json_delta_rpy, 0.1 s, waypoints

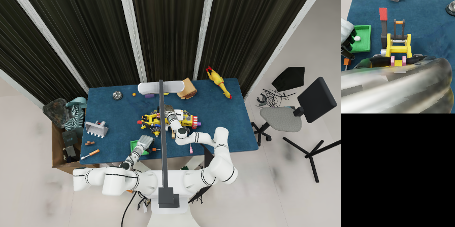R 446 57 156, -1 72 -70, 100 1 0, 24, tips -6 91 121, -20 114 148, -18 82 83, -33 77 73, -53 77 67. L 265 112 42, -12 -37 -92, 95 -30 -1, 28, tips -5 92 137, 14 117 159, 19 77 104, 39 77 99, 54 76 80. Camera -154 7 1356, 45 -3 -89, -6 -100 0

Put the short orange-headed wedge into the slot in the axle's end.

{"right": {"position": {"x": 0.4, "y": 0.6, "z": 0.0}, "rotation": {"roll": -0.6, "pitch": -0.3, "yaw": -0.3}, "grip": 0.00, "thumb": {"thumb_x": -0.1, "thumb_y": -0.2, "thumb_z": 0.3}, "index": {"index_x": 0.0, "index_y": -0.5, "index_z": -0.2}}, "left": {"position": {"x": -0.7, "y": -5.3, "z": -7.1}, "rotation": {"roll": 0.0, "pitch": -0.1, "yaw": -0.1}, "grip": 0.35, "thumb": {"thumb_x": 0.0, "thumb_y": 0.2, "thumb_z": -0.3}, "index": {"index_x": 0.0, "index_y": -0.7, "index_z": -0.2}, "ring": {"ring_x": -0.1, "ring_y": 0.0, "ring_z": -0.2}}}
